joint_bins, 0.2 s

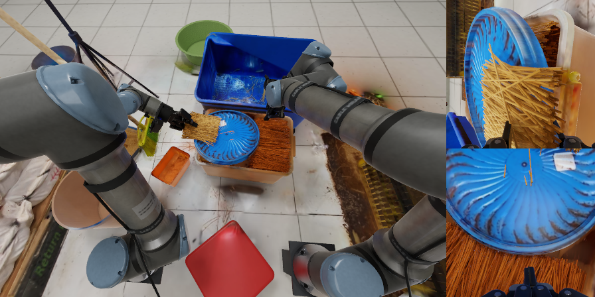R joints -71 -113 -100 -61 113 -86, 559 -147 351, -17 35 -92, 96 25 -8, 0. L joints -66 -117 -108 -82 45 -139, 527 185 306, -12 -82 -56, -3 57 -82, 43. Camera 71 -3 1015, 44 5 -89, 6 -100 -3

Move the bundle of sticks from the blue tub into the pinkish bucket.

128 128 128 128 128 128 0 125 134 131 121 126 125 7
